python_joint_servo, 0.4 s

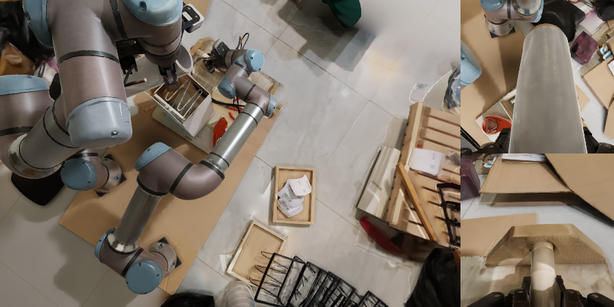R joints 111 -27 43 -102 -46 91, 667 382 65, -31 62 -72, 93 36 -9, 30. L joints 68 -76 34 -38 -83 -3, 477 209 581, -9 17 -98, 33 94 13, 79. Camera 453 -96 1204, 5 7 -100, 82 -57 0
right.servo_j([1.945, -0.471, 0.754, -1.776, -0.795, 1.589])
right.gripper.move(0.030)
left.servo_j([1.186, -1.335, 0.587, -0.668, -1.444, -0.051])
left.gripper.move(0.079)

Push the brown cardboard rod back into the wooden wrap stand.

right.servo_j([1.951, -0.466, 0.746, -1.780, -0.794, 1.599])
right.gripper.move(0.056)
left.gripper.move(0.038)
